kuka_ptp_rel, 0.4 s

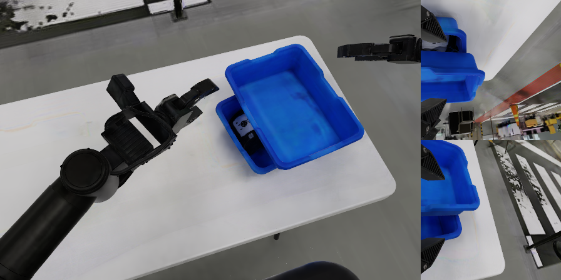R joints -44 -68 30 -64 -79 56 30, 561 -478 216, 64 46 -61, 11 -84 -53, 80. L joints -48 27 -60 -93 128 11 30, 550 -116 199, 49 -74 -46, 5 -50 86, 79. Camera 129 8 826, 44 -14 -89, -30 -95 0

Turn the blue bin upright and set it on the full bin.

END
